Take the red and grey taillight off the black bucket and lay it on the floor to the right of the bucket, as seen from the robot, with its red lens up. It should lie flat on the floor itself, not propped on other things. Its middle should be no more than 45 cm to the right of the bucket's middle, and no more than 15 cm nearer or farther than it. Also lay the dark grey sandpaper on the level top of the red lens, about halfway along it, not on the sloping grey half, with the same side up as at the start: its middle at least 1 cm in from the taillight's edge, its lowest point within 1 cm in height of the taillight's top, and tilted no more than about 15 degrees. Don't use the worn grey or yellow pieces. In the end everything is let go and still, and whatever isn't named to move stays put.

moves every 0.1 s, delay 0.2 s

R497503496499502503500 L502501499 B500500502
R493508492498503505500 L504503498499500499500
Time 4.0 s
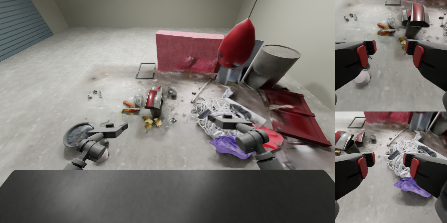C550 R602689394500567575600503498106e612634245 L394713389497570572600504500106e391635240 E500550

R492510491497504506500e510498499 L505503498
R492510491497504506500e514497500 L505503497
R494509491497504505500 L504503497499500499500
R493509491497504506477 L506504496499500498477
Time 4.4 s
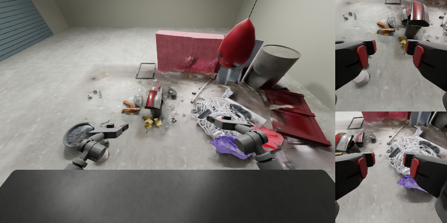C550 R600692391499569572599510492106e612634245 L395714388498570571600503500106e391635240 E500550

R492509490497504506477 L508506495498500498477
R492509490497504506500 L509506495498500498500
R492509491497504506510e499500497 L510507494498499498505
R492509491497504506500e499500497 L509507495
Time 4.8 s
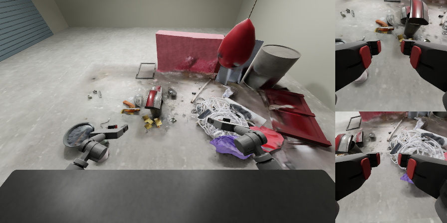C550 R597695388497571570598517486081e612634244 L398717386499572570600501500082e392635240 E500550

R492509491497504506477 L509507495499500498476
R492509491497505506484 L509506496498500498479
R492509490497505506513 L509506495498500498508
R492510490497504506500 L509506495498500498500
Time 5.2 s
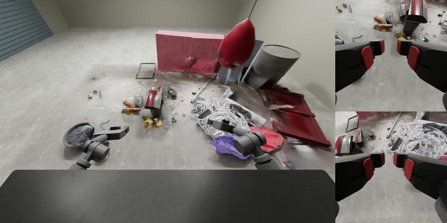C550 R594698384495574567595525479053e610634243 L402720384500573568600498502057e395636240 E500550

R492509491497504505500 L508506495
R492509491497504505486 L508507495498500498479
R492509490497505505482 L509506496498499498482
R492509490497505506500 L510507495498499498512
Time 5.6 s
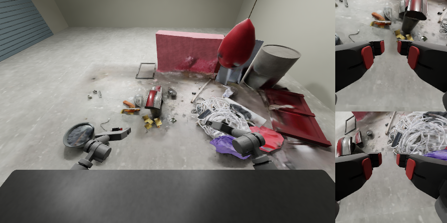C550 R591701381494576565591531472055e607634242 L406723382502575566600496502039e396636241 E500550

R491510491497504506500 L510506495
R492509491497504505509 L508506495499500498500
R492509491497505505488 L508506495498500498479e495500502
R492509490497505505474e502500499 L509506495498500498484e496500503
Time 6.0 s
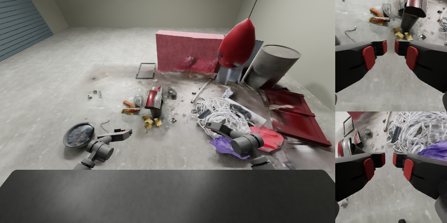C550 R588705377492578562586537465041e604635241 L410726380503577564600493503033e398636241 E500550

R491509490496505505500e505500500 L509507495498500499505
R493510490496505505500 L509507495498499498500
R492510490497504505500 L509506495
R491508491497504505482 L509506496499500499487
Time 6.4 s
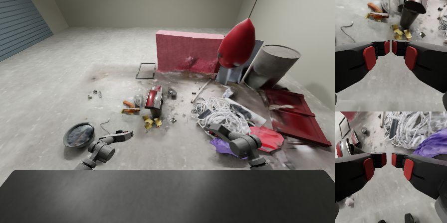C550 R585709373491580559580541456022e603635240 L413729378505579561600491504014e398636242 E500550

R492509491496505505482 L509506496498500498487e495500504
R492509490496505505500e503500499 L509506495498500498500e493500504
R491509490497505505500e505500498 L509506495498500498500
R492509491497505505500 L508506495
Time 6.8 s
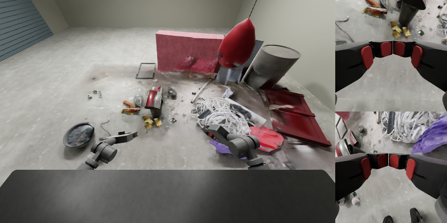C550 R582712369490582556574544449002e601635240 L418732376507580559599488505001e399636242 E500550

R493509491497505505500 L508506496498499499500
R492508491497505504500 L509506496498499498500
R492508491497504504500e504500500 L508505496e496500502
R493507492497504504500e508500501 L507504496499500499500e494500502
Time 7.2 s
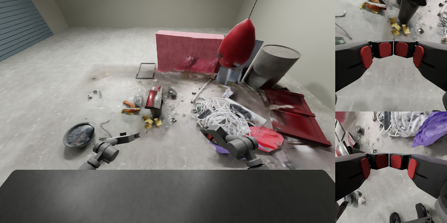C550 R579715366488584553566547442001e601635239 L421735374508582557599486506000e399636243 E500550

R495507493497503503500 L506504496498500499500
R495506494497503503500 L506504497
R495505495498503503500 L504503498
R496504495499502502500 L504503498499500499500
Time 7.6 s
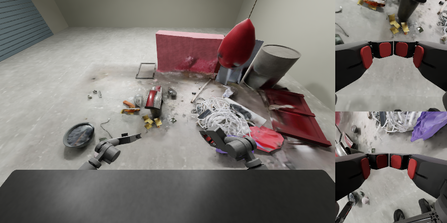C550 R577718363487585551561547436001e602635239 L424737372509583556599485507000e398636244 E500550

R496504495498502502500e507499500 L505503498
R496504496498502502500e509499502 L504502498
R497505495498502502500 L503502498499500499500e494500502
R496504496 L503502498e492499503
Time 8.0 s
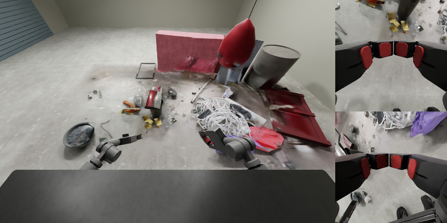C550 R576720361486586549556548433001e602635239 L426738372510583555598484507000e399636245 E500550

R497503496499502501500 L503502498
R497503496499502502500 L503502498500500499500
R497503497e507499501 L502501499
R497503497499501501500e508499503 L502501499
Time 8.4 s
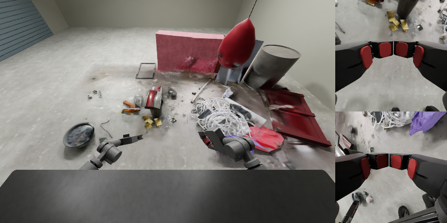C550 R574721361485586548554548431001e603635239 L427739371510584554598483507000e398635246 E500550

R498503497498501501500 L503501498499500500500
R497502497498501501500 L502501498
R497502497499502501500 L502501499499499499500e495499502
R498503497 L502501499e494499502
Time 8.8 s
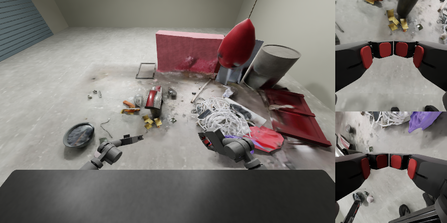C550 R574722359485587547552547429001e604634240 L428740370511584553598483508000e398635246 E500550

R498502498499501501500 L502501499
R497503497499501502500e506499501 L502502499
R497503497499501502500e507499500 L503501499
R498503497499501501500 L503501498
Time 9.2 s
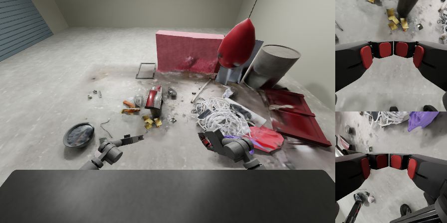C550 R573722359485587547550547427001e604634240 L429741370511584553598482509000e397635246 E500550

R498501498 L501501499
R499501498 Le495499502
R499501498 Le495499502
hold
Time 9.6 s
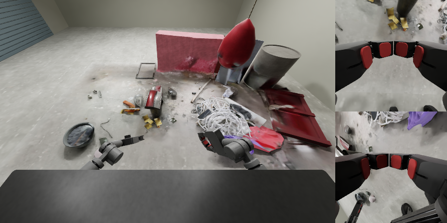C550 R573723358484587546548547426001e605634240 L430741370511584553598482509000e398635246 E500550

hold
hold
R496504496498503502500 L505503498499500499500
R493507492496505504500 L508506496498500498500
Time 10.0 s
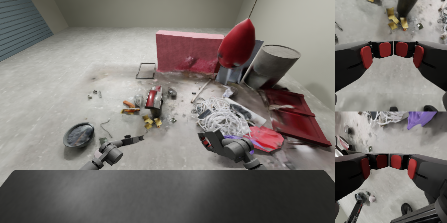C550 R573723358484587546548547426001e605634240 L429742369511584553598482509000e397635247 E500550

R493508491496505504500 L509506495497499498500
R493508491497506504500 L509506495
R493508492497506504500 L509506495498500498500
R492508491496505503500e502499502 L509507495
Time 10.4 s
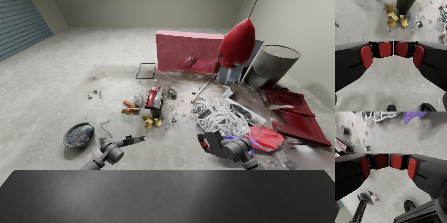C550 R570726355483589543541546421001e603635239 L433744368512586550598480510000e398635248 E500550

R492508491496505503500e504499503 L509507495498499499500
R493509491496505504500 L508507496498499499500
R493508492496505504500 L509507496498499498500e497499506
R493507492496506503500 L509507495e495499506
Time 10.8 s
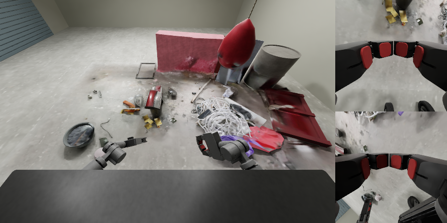C550 R567730350482590539531543415001e602635239 L437747365514587548597478511000e399635249 E500550

R492508491497506503500 L508506496498500499500
R493508491497505503500e504500500 L508507496498500498500
R493508492496505503500e507499504 L509507496498499498500
R493509491496506503500 L509507495
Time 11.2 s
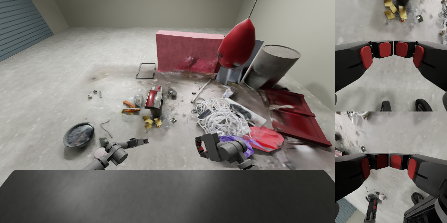C550 R564733348480591537522540411001e600635239 L441750364516588546596476512000e399635251 E500550

R493508492496506503500 L509506495498499499500
R493507492496505503500 L509506495498499499500
R493508491496505503500e503500502 L509507495498500498500e498498508
R493508492496506503500e505500502 L508507495498500498500e496498509
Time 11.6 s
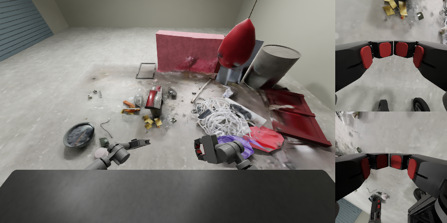C550 R561737344479592532513536407001e600634240 L444753362517589543596475514000e401634252 E500550

R493509491496506503500 L508507496498499499500
R493508492496505503500 L509507496498499499500
R492507491496505503500 L509506496498499499500
R492507492496506503500 L508506496498499499500
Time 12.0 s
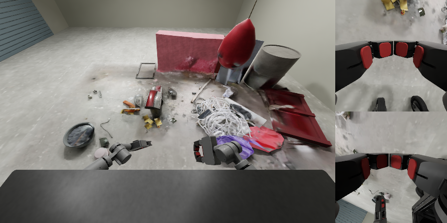C550 R558741339478593528503529404001e600634241 L448757359518590540595473516000e402634255 E500550

R493508491496506503500e504499502 L509507496498500498500e497497510
R493509491496506502500e506499503 L509507496498500498500e496497511
R494508492496506502500 L508506496498499499500
R493507492496505503500 L508506496498499499500
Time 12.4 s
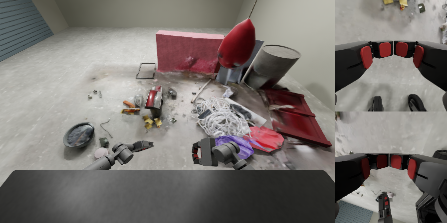C550 R555745336477594525492523403001e599634241 L452760357520590538594472518000e403633258 E500550

R492508491496505503500 L509507496498499499500
R493508492496506502500 L509507496498499499500
R492508492496506502500e503499504 L509506495498500499500e498497510
R492508492496506502500e506499505 L508506496498500499500e496496511
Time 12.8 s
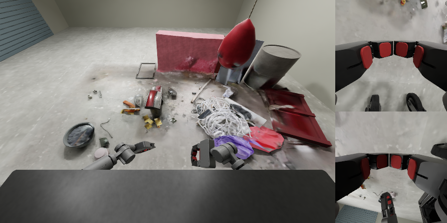C550 R552748332475594521485518403001e599634242 L456763355521591535594471519000e405632260 E500550

R494508492496506502500 L508507496498499499500
R493508492496506502500 L508507496498499498500
R492508491496506502500 L509507496498499498500
R492507491496505502500 L509506496498499499500
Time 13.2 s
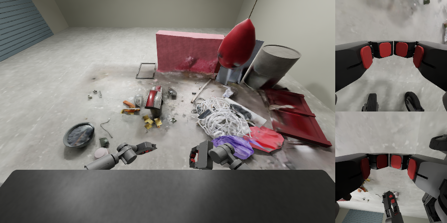C550 R550751329474595518476512404001e599634244 L459766353522592532593470521000e406631264 E500550

R493507492496505502500e504499506 L509506496498499499500
R493508492495506502500e505499507 L509506497498499499500e501494513
R493508491495506502500 L508506496498500499500e501494514
R492508492496506502500 L509506496498500499500
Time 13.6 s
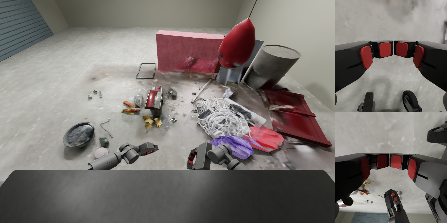C550 R546755325473595514467505406001e598634245 L464769351524592530592469523000e409630267 E500550

R491508492496506502500 L509507496498499499500
R492507492496506501500 L508507496498499499500
R493507492496505501500e503499507 L509506497498499499500
R492508491495505502500e506498509 L509506497498499499500
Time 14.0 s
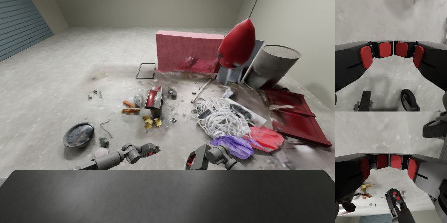C550 R543759321472595510459498409001e596634247 L467772349525593527592468525000e411627272 E500550

R494508492495506502500 L509506497498499498500e511487518
R493507492496506501500 L509506497e519479525
R492507492496506501500 L508505498498499499500
R492508492495506501500 L511504498e503502509
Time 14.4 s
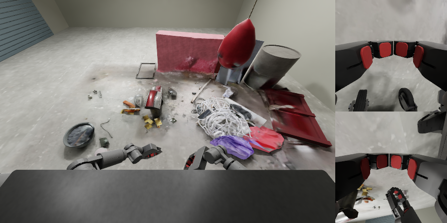C550 R541762318470595506451491413001e597633249 L471776347526593524591468527000e417623278 E500550

R493510492495506501500e503510506 L509507497498499499500e497510505
R492509492496506501500e506511504 L507510494497499499500
R493510491496505501500 L507510495497499499500
R494510491495505501500 L507508496e498512500
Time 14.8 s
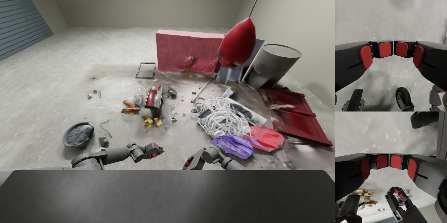C550 R537762314469595503443484419001e595633251 L476774346528594522590467529000e421618282 E500550

R492509492495506501500 L508508496498499499500e497513499
R491509493496506501500 L508509495
R492510492495506501500 L507509495498499499500
R492509493495506501500e503511507 L508508496497499499500
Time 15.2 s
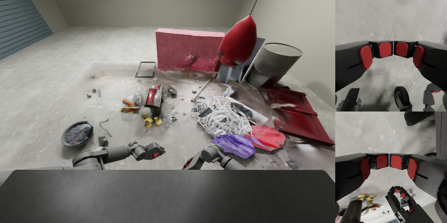C550 R534761311468595499437478425001e595632252 L479773344529594519589466531000e421618283 E500550

R492510493496506500500e505512506 L508509495
R493511492496505500500 L509508496e500512499
R492510493495505501500 L508508495e500511498
R492509494495506501500 L508509495
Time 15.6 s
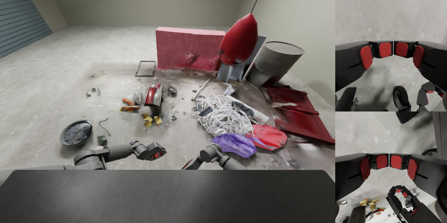C550 R531760308468595496431473433001e595632254 L483771342530594517588466533000e423616284 E500550

R492509493495506500500 L508509495
R492510493495506500500 L508508495
R491509494495506500500e501508508 L509507496e500513497
R490510495496505500500e502508510 L508508497e497516495
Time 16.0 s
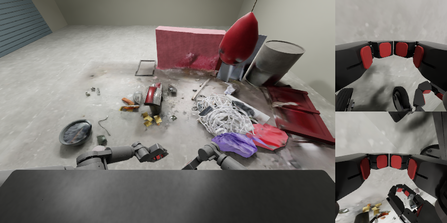C550 R528761305467594491426468441001e592631256 L486772339529594516588467533000e426616283 E500550

R491511494496505500500 L508509495
R492510494495506500500 L507509495
R492510494495506500500 L508509496
R491510496495506500500 L508509496
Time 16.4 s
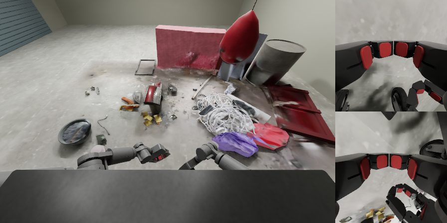C550 R525762302466593488421465450001e591630259 L490771338530594517588466533000e427617282 E500550

R491511496495505500500 L508508495
R490510496495505500500e497504513 L508508495
R490510497495506500500e499506512 L508509496
R491511496495506500500 L507510495e502513496
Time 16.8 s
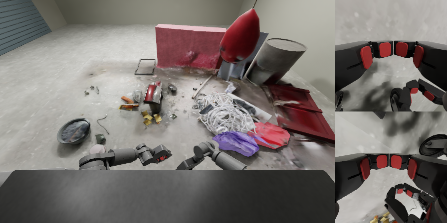C550 R521762300465592484417461460001e588628263 L495770336530594517588466533000e429616281 E500550

R491510497498503500500 L506508496
R490510498 L505506497
R490510498 L505505497
R491511497 L505506498
